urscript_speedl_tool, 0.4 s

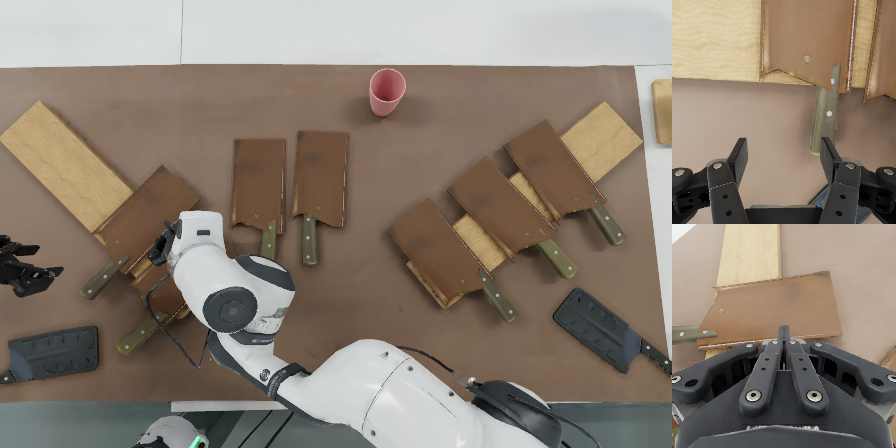R -341 742 83, -60 69 41, 69 19 70, 1. L -562 707 13, 8 99 9, 77 -1 -64, 63. Camera 860, 0 99 12, 100 0 0

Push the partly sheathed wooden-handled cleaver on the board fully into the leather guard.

speedl(in_tool([-0.041, 0.039, -0.107, -0.05, -0.20, 0.00]), a=5) # right
rq_move(255) # right
speedl(in_tool([-0.026, -0.051, -0.030, 0.00, 0.01, -0.01]), a=5) # left
rq_move(71) # left
